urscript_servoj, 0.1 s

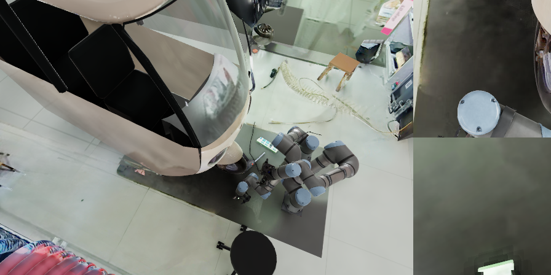R joints -27 -143 -83 -44 90 -87, 436 331 20, 0 0 -100, 50 87 0, 21. L joints -44 -53 -111 -86 70 41, 369 311 563, 47 1 -88, 2 -100 1, 87. Camera 517 887 1934, 19 -46 -87, -93 -37 0
servoj([-0.4641, -2.4985, -1.4403, -0.7750, 1.5748, -1.5184]) # right
rq_move(193) # right
servoj([-0.7621, -0.9208, -1.9297, -1.5077, 1.2274, 0.7156]) # left
rq_move(2) # left

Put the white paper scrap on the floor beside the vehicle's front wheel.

servoj([-0.4637, -2.4987, -1.4393, -0.7749, 1.5744, -1.5179]) # right
rq_move(242) # right
